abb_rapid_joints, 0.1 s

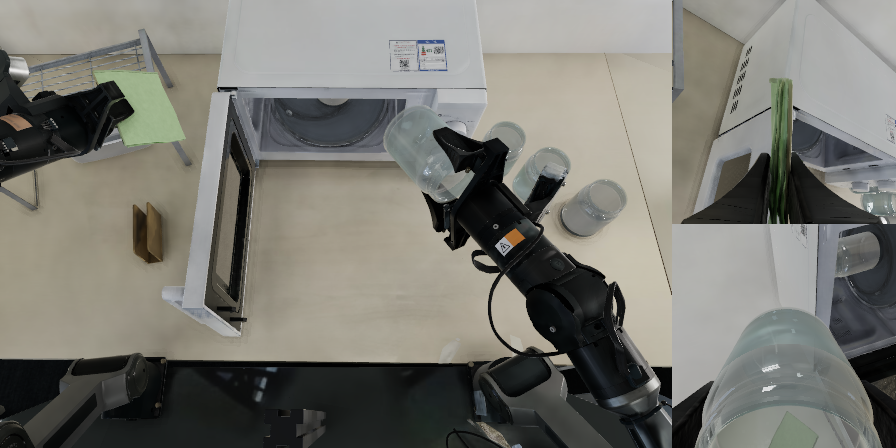R joints 25 40 -39 12 16 91, 243 -164 358, 85 48 -23, -31 10 -95, 74. L joints 5 63 -73 -29 59 -12, 307 237 380, 72 -33 -60, 13 -80 59, 8. Camera -47 -48 866, 38 2 -93, 1 -100 -2
T_ROB_R: MoveAbsJ [24.8,40.2,-39.3,12.0,15.6,91.5], vmax, fine, tool0;
T_ROB_R: g_MoveTo 74.5;
T_ROB_L: MoveAbsJ [4.9,63.4,-72.9,-29.1,58.9,-12.3], vmax, fine, tool0;
T_ROB_L: g_MoveTo 7.5;

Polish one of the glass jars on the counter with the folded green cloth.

T_ROB_R: MoveAbsJ [29.7,38.8,-37.9,11.5,6.0,93.0], vmax, fine, tool0;
T_ROB_R: g_MoveTo 33.3;
T_ROB_L: MoveAbsJ [-1.2,61.0,-69.5,-34.0,50.8,-15.3], vmax, fine, tool0;
T_ROB_L: g_MoveTo 0.0;
